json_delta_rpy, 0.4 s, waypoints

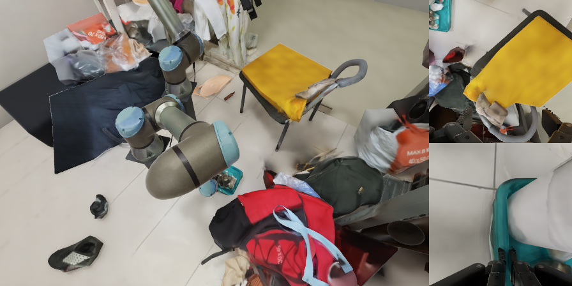R 298 -206 84, -11 36 -93, 31 90 31, 7. L 382 257 774, 48 0 -88, 2 100 1, 88. Camera 473 -548 1157, -19 48 -86, 96 28 -5

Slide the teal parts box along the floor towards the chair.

{"right": {"position": {"x": 4.7, "y": 3.8, "z": -0.2}, "rotation": {"roll": 0.1, "pitch": -0.1, "yaw": -0.1}, "grip": 0.00}}
